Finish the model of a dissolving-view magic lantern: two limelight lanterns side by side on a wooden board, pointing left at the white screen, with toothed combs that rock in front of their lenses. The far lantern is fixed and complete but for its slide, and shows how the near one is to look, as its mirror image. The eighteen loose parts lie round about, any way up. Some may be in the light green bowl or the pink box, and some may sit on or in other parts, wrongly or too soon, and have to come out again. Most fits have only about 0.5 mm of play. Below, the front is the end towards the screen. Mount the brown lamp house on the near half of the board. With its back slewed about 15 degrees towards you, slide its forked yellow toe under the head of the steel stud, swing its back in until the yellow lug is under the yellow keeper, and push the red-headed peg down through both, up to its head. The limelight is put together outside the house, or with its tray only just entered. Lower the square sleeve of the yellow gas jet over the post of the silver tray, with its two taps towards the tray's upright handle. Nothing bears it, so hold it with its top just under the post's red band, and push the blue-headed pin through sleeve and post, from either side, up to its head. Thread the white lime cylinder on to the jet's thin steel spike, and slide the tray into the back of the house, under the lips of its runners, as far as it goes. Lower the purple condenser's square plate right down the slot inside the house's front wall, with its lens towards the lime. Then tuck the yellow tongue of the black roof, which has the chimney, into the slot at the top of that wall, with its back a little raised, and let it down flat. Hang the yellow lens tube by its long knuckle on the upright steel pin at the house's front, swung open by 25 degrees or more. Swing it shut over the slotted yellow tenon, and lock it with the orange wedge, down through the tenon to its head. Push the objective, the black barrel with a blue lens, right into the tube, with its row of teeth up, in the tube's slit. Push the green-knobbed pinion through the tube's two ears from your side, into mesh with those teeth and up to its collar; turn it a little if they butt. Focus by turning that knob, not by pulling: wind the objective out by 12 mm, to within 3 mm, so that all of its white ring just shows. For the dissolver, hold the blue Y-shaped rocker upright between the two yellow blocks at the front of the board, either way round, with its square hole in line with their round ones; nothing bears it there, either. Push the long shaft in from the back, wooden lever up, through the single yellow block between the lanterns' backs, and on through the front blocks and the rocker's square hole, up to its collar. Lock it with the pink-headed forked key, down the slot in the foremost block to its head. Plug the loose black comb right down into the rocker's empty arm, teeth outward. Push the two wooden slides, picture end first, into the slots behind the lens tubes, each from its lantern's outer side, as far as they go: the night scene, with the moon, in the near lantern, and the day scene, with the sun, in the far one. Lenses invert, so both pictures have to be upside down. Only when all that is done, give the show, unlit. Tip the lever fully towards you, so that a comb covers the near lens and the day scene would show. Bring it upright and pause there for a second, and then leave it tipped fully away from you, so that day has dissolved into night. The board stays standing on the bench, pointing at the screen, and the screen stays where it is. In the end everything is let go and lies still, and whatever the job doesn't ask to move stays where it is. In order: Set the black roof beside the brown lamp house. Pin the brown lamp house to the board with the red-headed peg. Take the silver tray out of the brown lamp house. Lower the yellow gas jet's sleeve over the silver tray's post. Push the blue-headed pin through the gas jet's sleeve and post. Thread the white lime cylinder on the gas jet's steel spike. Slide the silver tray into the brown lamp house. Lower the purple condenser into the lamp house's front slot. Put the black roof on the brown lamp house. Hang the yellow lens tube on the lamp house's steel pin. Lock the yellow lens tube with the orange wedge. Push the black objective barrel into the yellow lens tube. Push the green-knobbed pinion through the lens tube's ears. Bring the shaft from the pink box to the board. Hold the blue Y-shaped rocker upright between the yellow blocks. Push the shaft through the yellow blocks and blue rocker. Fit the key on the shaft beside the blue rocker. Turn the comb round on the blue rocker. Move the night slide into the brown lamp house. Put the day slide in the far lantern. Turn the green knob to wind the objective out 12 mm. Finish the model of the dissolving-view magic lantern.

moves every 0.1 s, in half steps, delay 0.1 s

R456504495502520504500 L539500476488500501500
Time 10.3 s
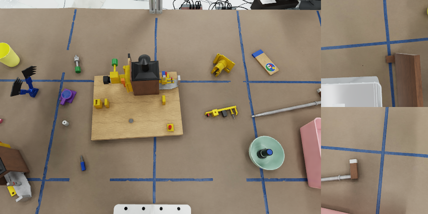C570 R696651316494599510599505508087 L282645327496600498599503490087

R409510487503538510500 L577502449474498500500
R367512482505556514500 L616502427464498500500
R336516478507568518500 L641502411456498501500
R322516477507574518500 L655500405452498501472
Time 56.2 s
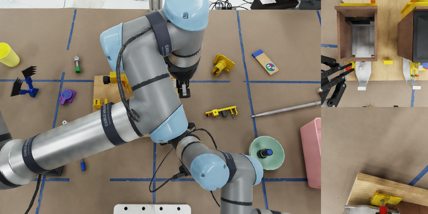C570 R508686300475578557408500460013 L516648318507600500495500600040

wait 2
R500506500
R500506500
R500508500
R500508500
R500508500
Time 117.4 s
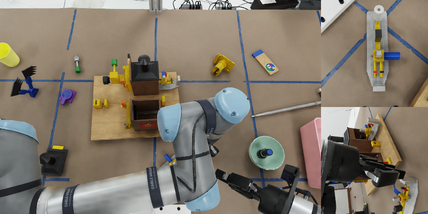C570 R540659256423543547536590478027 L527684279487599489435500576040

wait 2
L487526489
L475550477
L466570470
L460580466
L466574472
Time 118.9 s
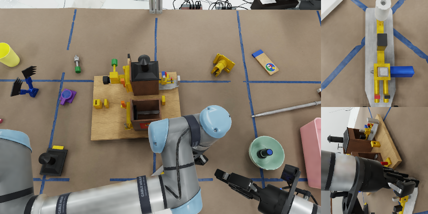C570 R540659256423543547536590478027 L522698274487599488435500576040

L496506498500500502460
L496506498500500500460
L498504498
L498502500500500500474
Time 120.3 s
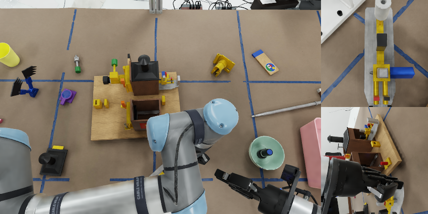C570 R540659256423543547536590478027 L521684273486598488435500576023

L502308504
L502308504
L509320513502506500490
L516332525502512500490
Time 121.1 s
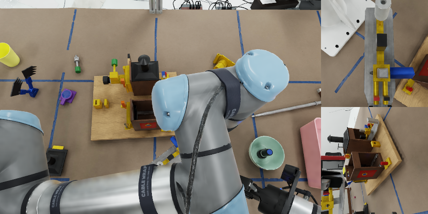C570 R540659256423543547536590478027 L525646280485598490444499583023

L603482652500580502490
L606488658498582502490
L592520637498572502490
L575550614498560502490
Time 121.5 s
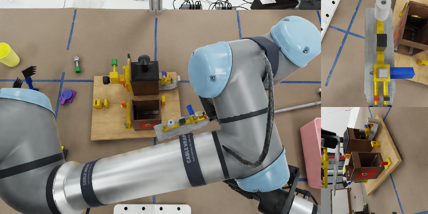C570 R540659256423543547536590478027 L537644297482598495473500596023

L551592579500540502490
L531626550500524502490
L518650531500514500490
L511668515500506500490
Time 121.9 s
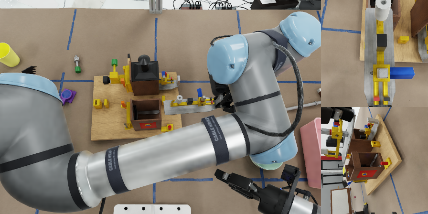C570 R540659256423543547536590478027 L544654308480598499492500600023

L506670506
L504668502
L498642500
L494618498
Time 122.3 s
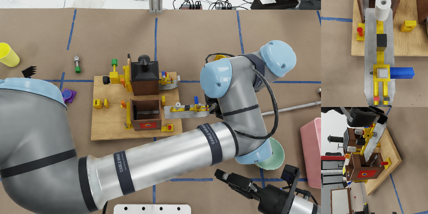C570 R540659256423543547536590478027 L545673309480598499494500600023

L494578498
L498546500
L500522500
L504508500
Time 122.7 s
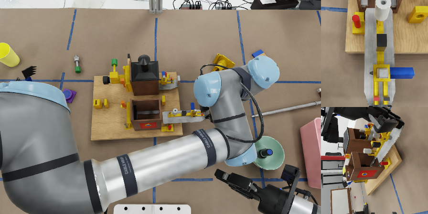C570 R540659256423543547536590478027 L544687309480598499494500600023

L504500500
L504496502
L504496502
L504496502
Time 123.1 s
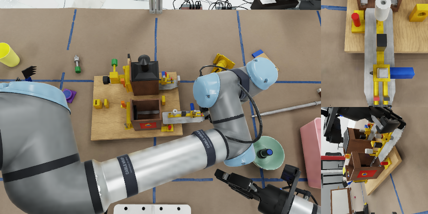C570 R540659256423543547536590478027 L544688309480598499494500600023

L502496502
hold
hold
hold
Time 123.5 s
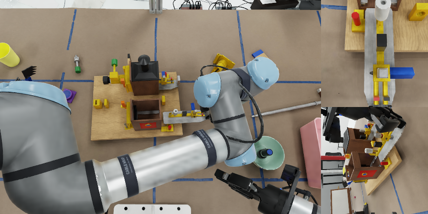C570 R540659256423543547536590478027 L544687309480598499494500600023

hold
L498500500
L496502500500500498490
L494504500
L492506500500500496490
L488508499
L488506499
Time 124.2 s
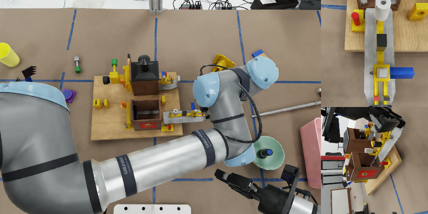C570 R540659256423543547536590478027 L544687309481598499494500600023

L486506499
L486506499
L486506499
L486506499
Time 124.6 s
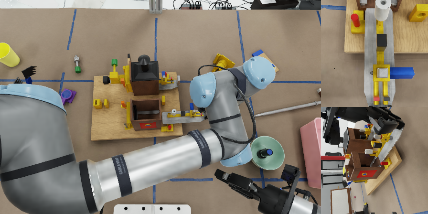C570 R540659256423543547536590478027 L543687309482598499494500600023

L486506499
L488508499
L488508499
L490508501
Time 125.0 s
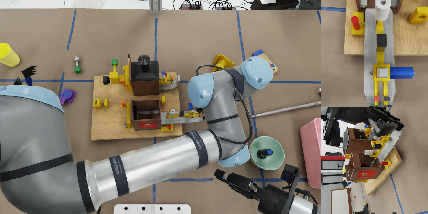C570 R540659256423543547536590478027 L542687309482598499494500600023

L488508501
L488506501
L488506499
L488506499
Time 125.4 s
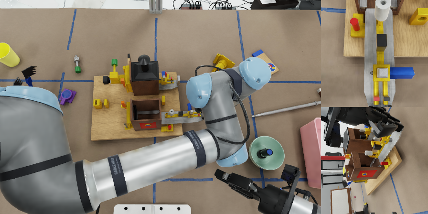C570 R540659256423543547536590478027 L541688309482598499494500600023

L490506499
L488504499
L488504499
L488504499
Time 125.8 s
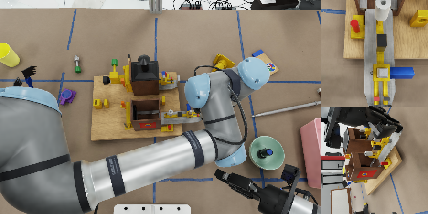C570 R540659256423543547536590478027 L540688309482598499494500600023

L488504501
L488504501
L488504501
L488506499
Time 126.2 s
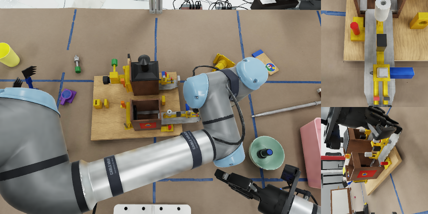C570 R540659256423543547536590478027 L539688309482598499494500600023

L490506499
L494506498
L494504500
L496504500
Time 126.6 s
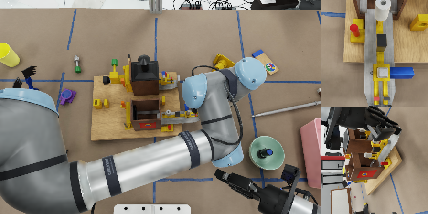C570 R540659256423543547536590478027 L538688309482598499494500600023

L496504500
L496504500
L498504500
hold
hold
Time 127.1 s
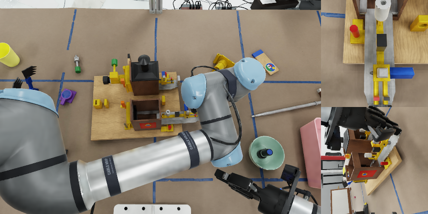C570 R540659256423543547536590478027 L538688309482598499494500600023

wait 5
L502496500
L498498498
L494498498
L488498499
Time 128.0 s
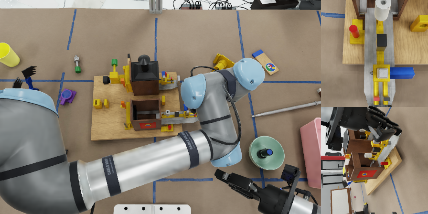C570 R540659256423543547536590478027 L538689309482598499494500600023

L478502499
L480504499
L478504499500500502490
L476502499
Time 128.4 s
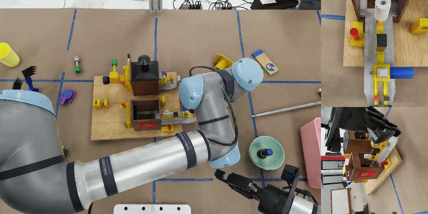C570 R540659256423543547536590478027 L536688308482598499494500600023

L476502499
L476502501500500504490
L478502501
L478502501
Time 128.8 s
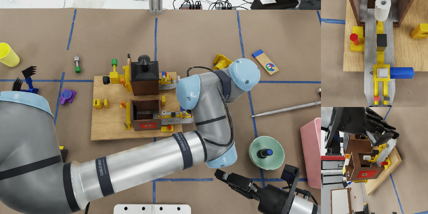C570 R540659256423543547536590478027 L534688308482598499494500600023

L480502501
L480502501
L482502501
L484502501
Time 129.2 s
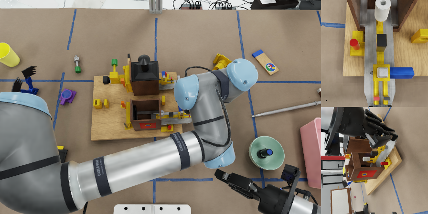C570 R540659256423543547536590478027 L532688308481598499494500600023

L486502501
L486502501
L488502501
L488502501
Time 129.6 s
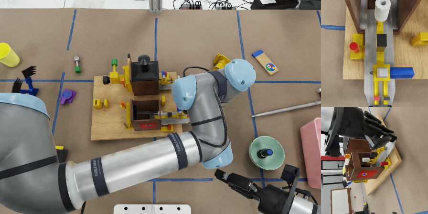C570 R540659256423543547536590478027 L531688308481598499494500600023

L488502501500500502490
L488502501
L486502501
L486502501
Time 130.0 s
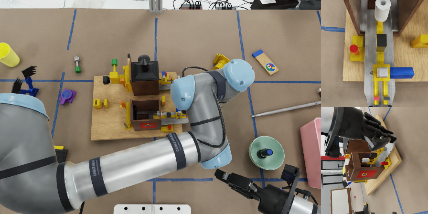C570 R540659256423543547536590478027 L530688308481598499494500600023

L486502501
L486502501
L488502501
L490502503
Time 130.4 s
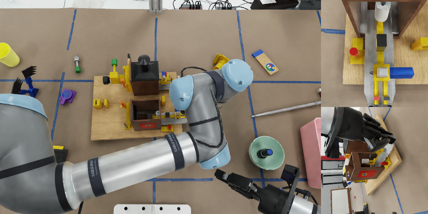C570 R540659256423543547536590478027 L529688308480598499494500600023

L492502502
L494502502
L494502502
L496502500
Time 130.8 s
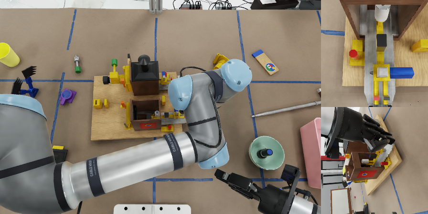C570 R540659256423543547536590478027 L528688308480598499494500600023

hold
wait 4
L496500500500500502490
L492500498
L486500499500500504490
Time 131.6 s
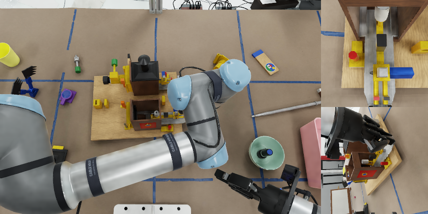C570 R540659256423543547536590478027 L528689308480598499494500600023

L482498499
L480498497
L482498499
L482498499
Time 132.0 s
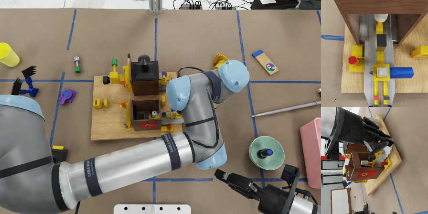C570 R540659256423543547536590478027 L525689308478598499494500600023

L484498499498500502490
L484498499
L486498499
L486498499
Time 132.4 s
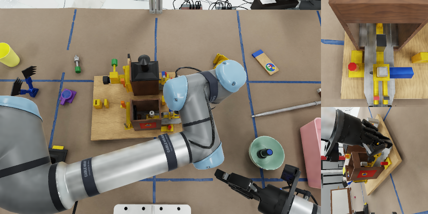C570 R540659256423543547536590478027 L523689308477597499494500600023

L488498499
L490498499
L490498499
L492498498
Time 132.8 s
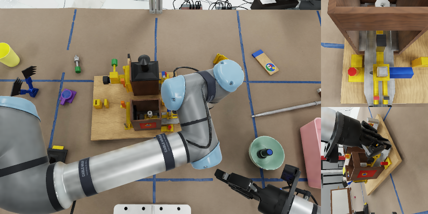C570 R540659256423543547536590478027 L522689308477597499494500600023

L492500498500500502490
L494500498
L494500498
L494498498
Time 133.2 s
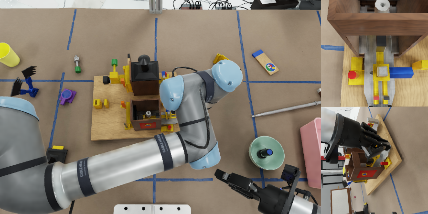C570 R540659256423543547536590478027 L520689308477597498494500600023

L494498498
L492498498
L492500498
L492500498
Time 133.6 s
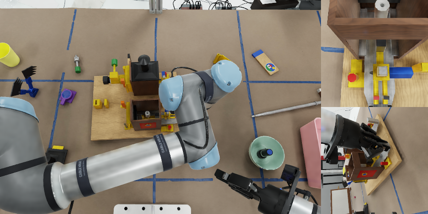C570 R540659256423543547536590478027 L519689308476597499494500600023

L494500498
L494498500
hold
hold
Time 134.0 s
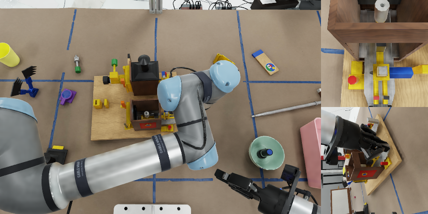C570 R540659256423543547536590478027 L519688308476597499494500600023

hold
hold
hold
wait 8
L498502500500500502514
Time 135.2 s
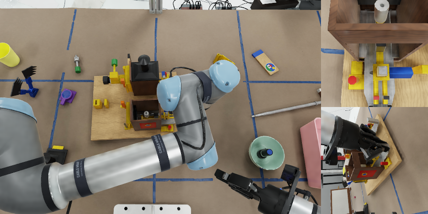C570 R540659256423543547536590478027 L519688308477597499495500600023

L498500500500500502514
L498500500500500502514
L498500500500500502514
L502500498500500500508
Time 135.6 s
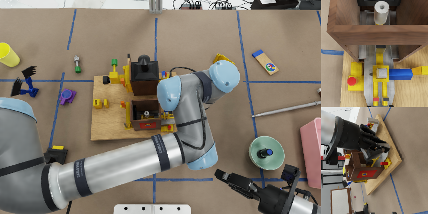C570 R540659256423543547536590478027 L518688308476597499495500600032

hold
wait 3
L508474500
L514450499
L518426499
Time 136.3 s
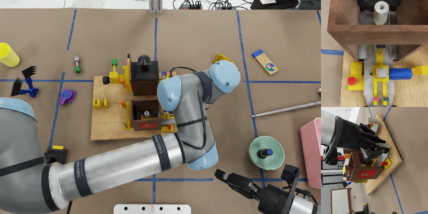C570 R540659256423543547536590478027 L518688308476597499494500600036

L522410501
L498392506504494498500
L474380508510490495500
L440368508517482491500
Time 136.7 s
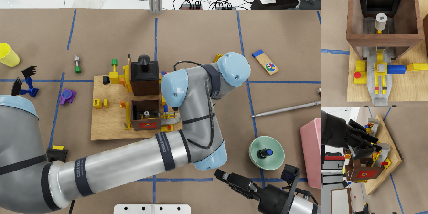C570 R540659256423543547536590478027 L521678307476597499494499600036

L410362509523478489500
L384368509527472486500
L368376510531468484500
L348402511535464480500
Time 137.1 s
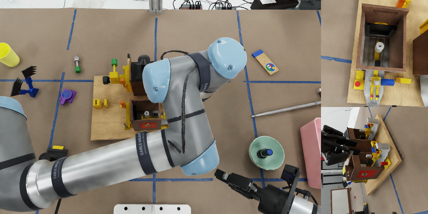C570 R540659256423543547536590478027 L514663308480598504487493599036

L332426512537460476500
L318452513540456472500
L308472514540454468500
L304484514542454465500
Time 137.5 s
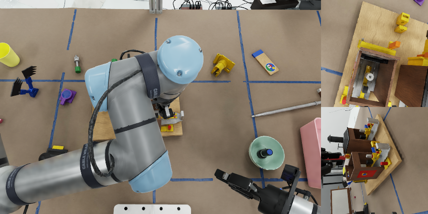C570 R540659256423543547536590478027 L494652309488598518469479593036

L302490514542452463500
L302492514540454462500
L302492512540454460500
L302492510537454456500
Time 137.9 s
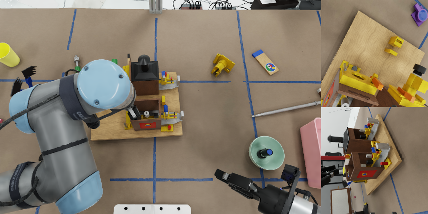C570 R540659256423543547536590478027 L471651311498594534448470580036

L302494510537456454500
L302492510535456452500
L302492510533458450500
L304496510533460450500
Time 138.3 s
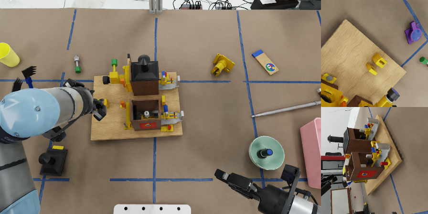C570 R540659256423543547536590478027 L447651313507587548428471563036

L308502510531460448500
L322528507527464452500
L336552506525468454500
L354590507522474461500
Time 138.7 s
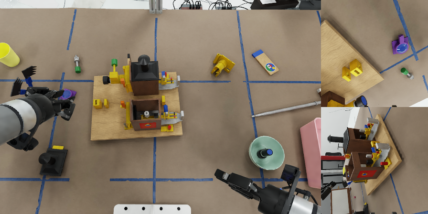C570 R540659256423543547536590478027 L425652314516578561414480547036

L370618506518478465500
L380640505516480467500
L386654505514482469500
L404638502512484473500
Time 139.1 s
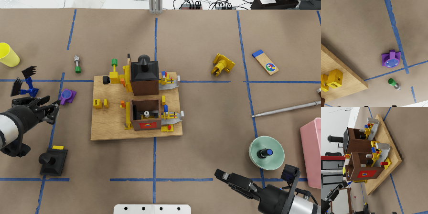C570 R540659256423543547536590478027 L410665315521569569407491537036

L418618501511488477500
L442582499507492486500
L462550500504494492500
L478526501
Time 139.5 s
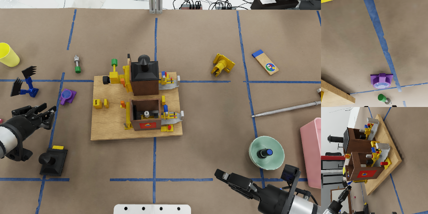C570 R540659256423543547536590478027 L400679315523564573405499532036

L490512501
L494506500
L496502500
hold
